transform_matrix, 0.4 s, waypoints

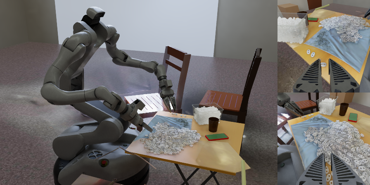R 406 -146 66, 41 58 -71, 82 -58 0, 20. L 446 256 32, 47 -57 -68, -78 -63 0, 26. Base. Camera 882 -1600 854, -33 88 -34, 94 35 0
right matrix: 0.407 0.815 0.412 0.406 0.576 -0.579 0.577 -0.146 0.709 0.002 -0.705 0.066; gripper: 0.020
left matrix: 0.423 -0.776 0.467 0.446 -0.526 -0.630 -0.571 0.256 0.738 -0.004 -0.675 0.032; gripper: 0.026
base: 0.000 0.000 0.000

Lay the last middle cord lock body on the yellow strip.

right matrix: 0.407 0.815 0.412 0.406 0.576 -0.579 0.577 -0.146 0.709 0.003 -0.705 0.066
left matrix: 0.280 -0.916 0.287 0.466 -0.533 -0.397 -0.748 0.117 0.799 0.057 -0.599 0.032; gripper: 0.027
